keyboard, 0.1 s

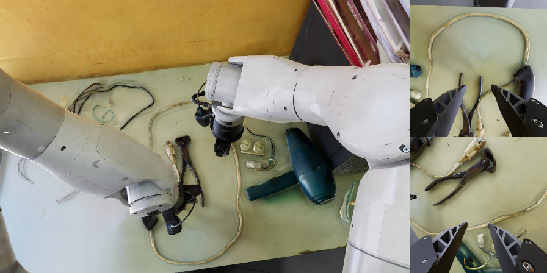R 59 720 280, -2 99 -17, 29 17 94, 44. L -64 741 138, 14 99 4, -96 14 -26, 50. Camera 799, 0 91 40, 100 0 0

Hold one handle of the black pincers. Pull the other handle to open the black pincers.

R> a3 r4 s3 i1 e1 j1
